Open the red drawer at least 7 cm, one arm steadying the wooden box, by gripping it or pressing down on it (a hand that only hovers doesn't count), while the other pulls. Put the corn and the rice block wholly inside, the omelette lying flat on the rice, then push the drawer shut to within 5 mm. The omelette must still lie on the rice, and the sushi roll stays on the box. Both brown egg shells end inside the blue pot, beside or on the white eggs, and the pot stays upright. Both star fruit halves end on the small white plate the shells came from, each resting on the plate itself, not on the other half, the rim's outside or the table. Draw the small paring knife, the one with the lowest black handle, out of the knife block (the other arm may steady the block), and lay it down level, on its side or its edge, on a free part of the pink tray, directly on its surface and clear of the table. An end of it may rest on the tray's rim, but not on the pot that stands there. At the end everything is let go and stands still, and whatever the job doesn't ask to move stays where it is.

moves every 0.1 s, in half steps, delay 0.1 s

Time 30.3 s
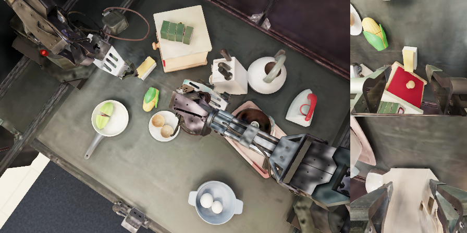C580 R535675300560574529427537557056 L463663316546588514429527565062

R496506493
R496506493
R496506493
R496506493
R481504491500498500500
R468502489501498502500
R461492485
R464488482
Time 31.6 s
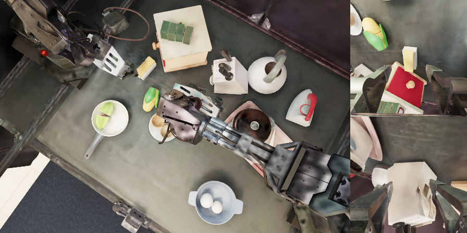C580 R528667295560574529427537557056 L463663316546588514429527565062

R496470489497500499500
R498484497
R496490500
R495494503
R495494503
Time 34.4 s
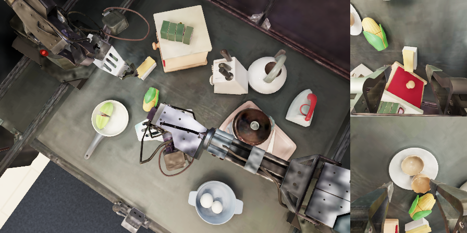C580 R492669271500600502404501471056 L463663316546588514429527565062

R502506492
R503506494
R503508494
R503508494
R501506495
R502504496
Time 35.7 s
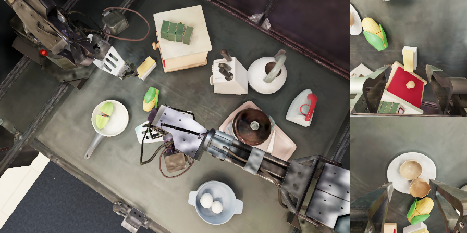C580 R492670270500600500405500470056 L463663316546588514429527565062

R501582495
R499568498499502498500
R499544503500502500500
R501528502
R504524500
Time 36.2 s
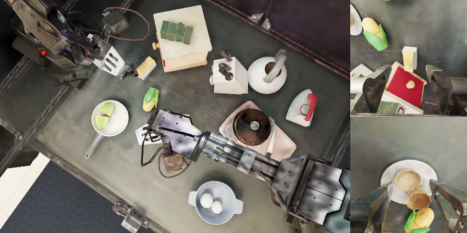C580 R490678269499600501405499470056 L463663316546588514429527565062

R507526500
R507526500
R507526500
R506526499
R504514500
R503504501
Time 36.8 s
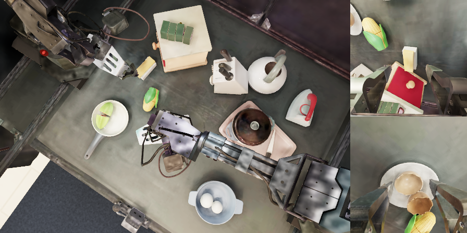C580 R491680269500600500405500470056 L463663316546588514429527565062

R501498502500500500474
R501500502500500500474
R500500500500500500485
R502500499500500500490
R503500501500500500490
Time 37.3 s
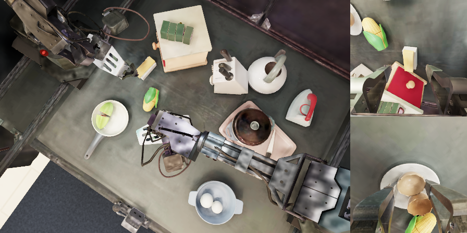C580 R491680269500600500405500470040 L463663316546588514429527565062

R503500501500500500490
R498480504
R494460506502500503490
R493442504
R490426506504500507490
R488416507504500507490
R489416509504500507490
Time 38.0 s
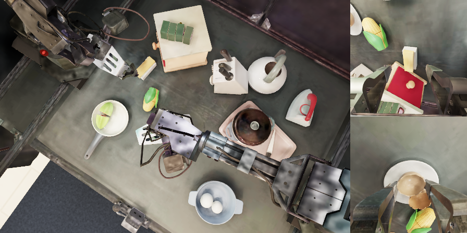C580 R491675269501600500405501470040 L463663316546588514429527565062

R493436504502500503490
R499456503
R499470503
R495472503
R495476503
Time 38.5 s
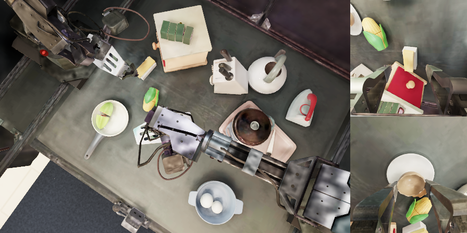C580 R491668268501600500405501470040 L463663316546588514429527565062

R498480504
R498478504
R498480504
R498484504
R499492503
R499496503
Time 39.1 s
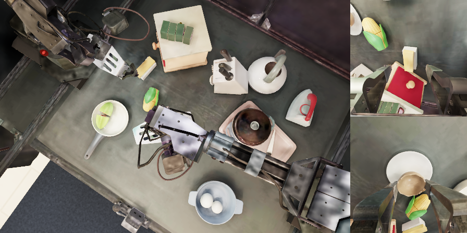C580 R491666269500600500405500470040 L463663316546588514429527565062

hold
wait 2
R500498496499500498490
R503498485501504497490
R504496472502508496490
R509496453506510494490
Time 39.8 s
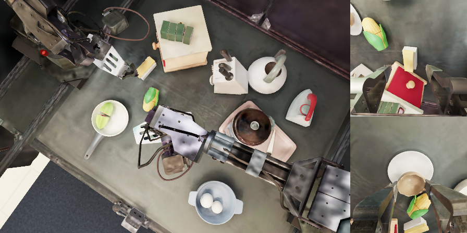C580 R491666269501600500404501472040 L463663316546588514429527565062

R514498432509512492490
R520498419511514491490
R527498412513516490490
R537500409514518492490
R546500408517520493490
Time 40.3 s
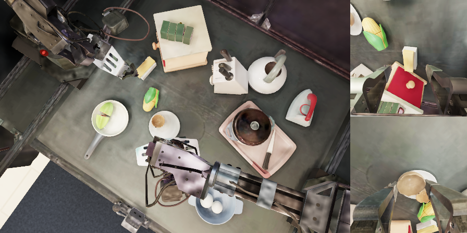C580 R496664254507599508401508487040 L463663316546588514429527565062

R552502410519520493490
R560502412520518495490
R563504417520516498490
R567506424521516500490
R569508432522516501490
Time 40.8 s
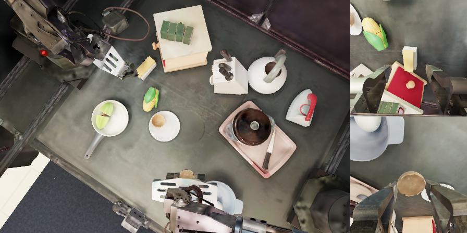C580 R508662235511597522401510507040 L463663316546588514429527565062

R570510441520514502490
R567510449518510503490
R562512459516508504490
R557514467514506504490
R548514475513504502490
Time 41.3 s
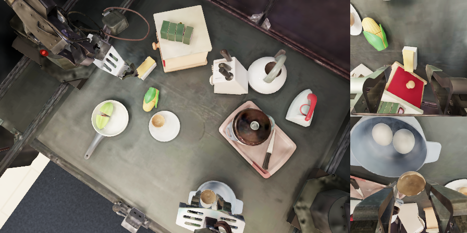C580 R522661224509593534402502520040 L463663316546588514429527565062

R537514481510502501490
R525516488506500499490
R515516494
R508516498
R503514498
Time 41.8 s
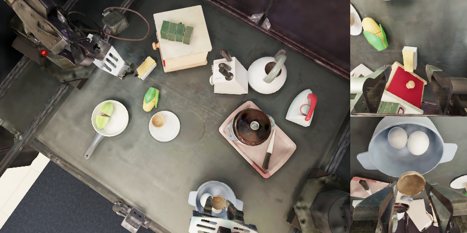C580 R528661221507592539403498522040 L463663316546588514429527565062

R505514497
R505514497
R503514498
R503512498
R502510499
R502506499
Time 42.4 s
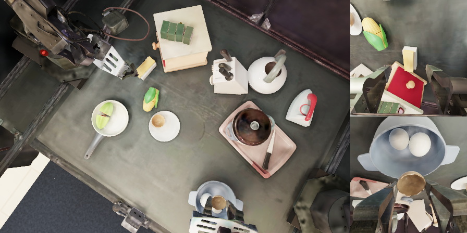C580 R528662221508592539402499522040 L463663316546588514429527565062

R500504500
hold
hold
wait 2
R505512509502502499490
R512526516501502497490
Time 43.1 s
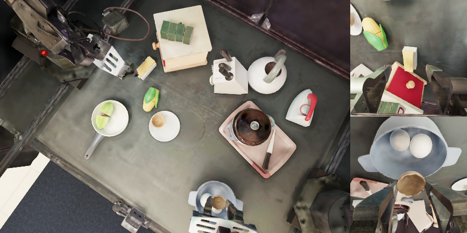C580 R528663221509591540402500522040 L463663316546588514429527565062

R513542522500502496490
R514552529
R513558534
R510562533
R500540523501500502490
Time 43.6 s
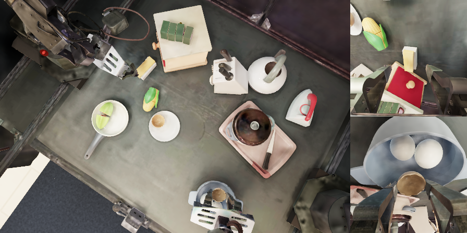C580 R530673225510591540402501522040 L463663316546588514429527565062

R491520512500500504490
R492506507
R499502505
R500500504
R501500506
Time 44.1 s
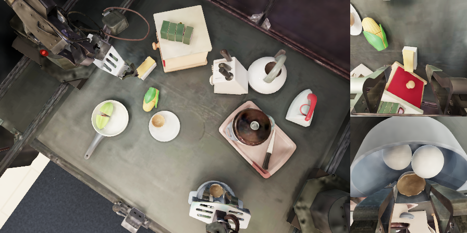C580 R529676226508591540402500521040 L463663316546588514429527565062

R501500506
R501500506
R500500504500500500514
R500500504500500500506
hold
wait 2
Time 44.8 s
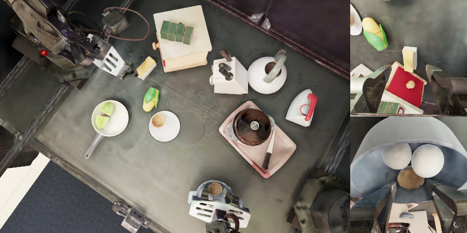C580 R529676227508591540402499522046 L463663316546588514429527565062

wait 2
R492480491499498503500
R485462483499498505500
R483446475500498507500
R480436470500498507500
R481434467499498505500
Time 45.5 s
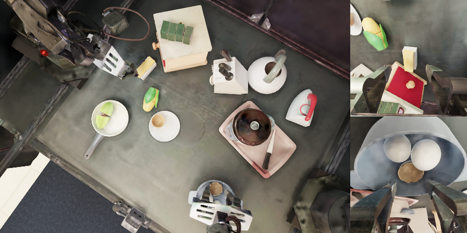C580 R529672226508591540402499522046 L463663316546588514429527565062

R483434466
R490452476499498503500
R498468485500500500500
R498482489
R492486491
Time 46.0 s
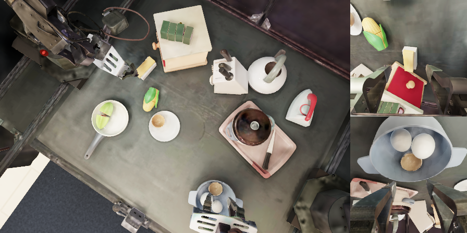C580 R529664222510591540403501523046 L463663316546588514429527565062

R489486490
R488486491
R488486491
R488486491
R492490493
R494494494
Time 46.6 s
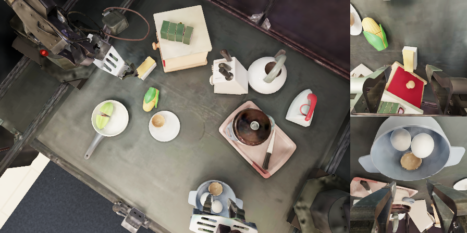C580 R529663222509591540403500522046 L463663316546588514429527565062

R496496498
hold
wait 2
R497500502
R485500506496500498500
R467500515494502497500
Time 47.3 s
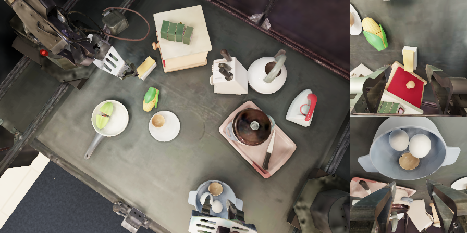C580 R527662221508592539402499521046 L463663316546588514429527565062

R449504528493504495500
R436508545489506493500
R424510556484506493500
R418512569483506494500
R414514583481506495500
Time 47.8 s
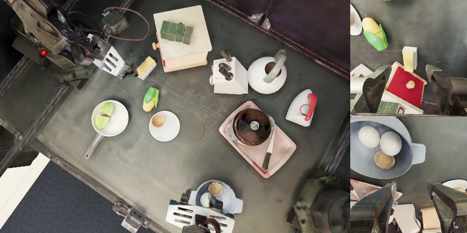C580 R513661227510594531402504521046 L463663316546588514429527565062

R412516595478504499500
R417518604478504501500
R423520614479502503500
R433522620478500506500
R446522622481498507500
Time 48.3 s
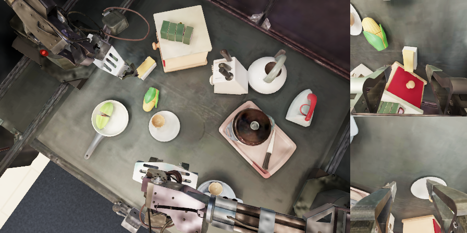C580 R494664247510598516402507518046 L463663316546588514429527565062

R458520619482498508500
R472518614483498510500
R481520602484498509500
R488516586489498509500
R494512566492500507500
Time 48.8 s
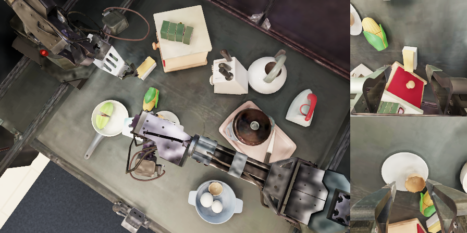C580 R485668270503600503401502513046 L463663316546588514429527565062

R497508543494500506500
R500504521
R503502512
R502500508
R502502508
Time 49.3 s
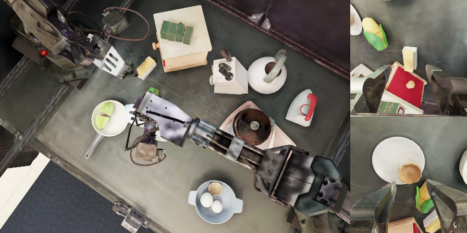C580 R485669276500600500401500512046 L463663316546588514429527565062

R502502508
R504502507
R503502505
R504500507
R502502503
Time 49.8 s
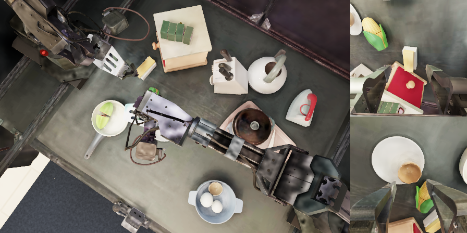C580 R485669277500600500401500512046 L463663316546588514429527565062

hold
hold
hold
R500510500502500499509
R499518498499500498509
R502534496498500497506
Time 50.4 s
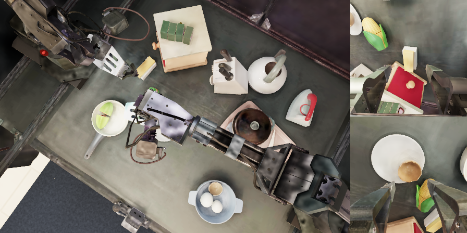C580 R485670277500600500401500513052 L463663316546588514429527565062

R504544495
R504550495
R504554495
R501540497
R496520500501500502500
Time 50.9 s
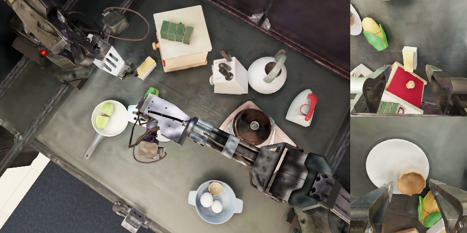C580 R485678277501600499401501513055 L463663316546588514429527565062

R496508498
R497504499
R501504497
R502504496
R500502496
R502502496
R502498496
R501496497
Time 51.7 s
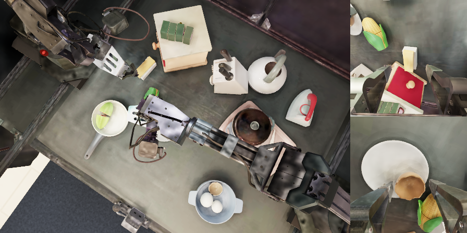C580 R485680278500600500401500513055 L463663316546588514429527565062

R502494499500500500475
R499494498500500500475
R500494500500500500485
R497494499500500500491
R497494499501500502491
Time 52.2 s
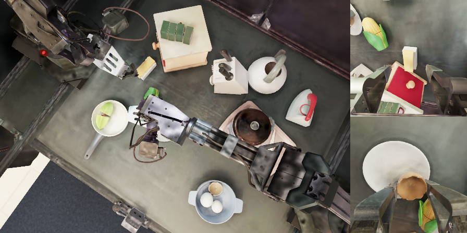C580 R485680277500600500401500513039 L463663316546588514429527565062

R498496501501500502491
R492474502502500503490
R492456502502500503490
R490440503
R490428503503500505490
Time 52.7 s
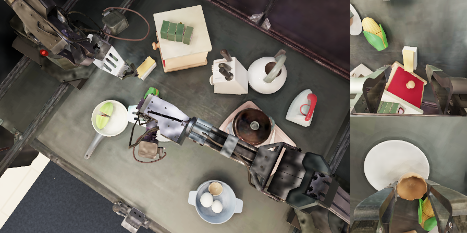C580 R485678277501600499401501513039 L463663316546588514429527565062

R493422504503500505490
R493420504504500507490
R497438502502500503490
R502458499502500499490
R502472499
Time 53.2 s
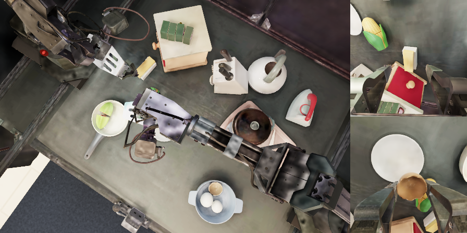C580 R484669278500600499401500513039 L463663316546588514429527565062

R500482500
R496484500
R496484500
R496482500
R496484500
R496484500
R495486499
R497488499
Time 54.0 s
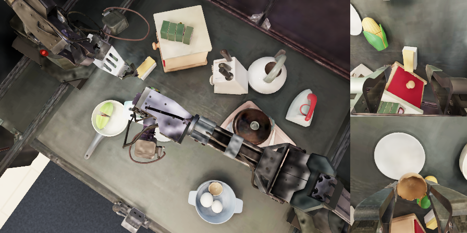C580 R485667278502600500401502513039 L463663316546588514429527565062

R497494499
hold
hold
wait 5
R501502497500502500490
R501500490500506500490
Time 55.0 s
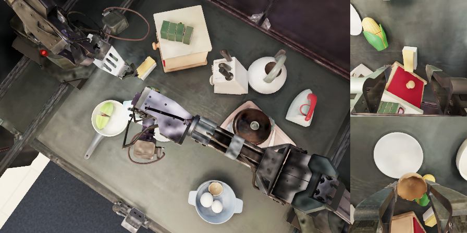C580 R484665277501600500401501513039 L463663316546588514429527565062

R504498479499510498490
R508494465499516498490
R510492455499522498490
R516492444498526497490
R521492437500530496490
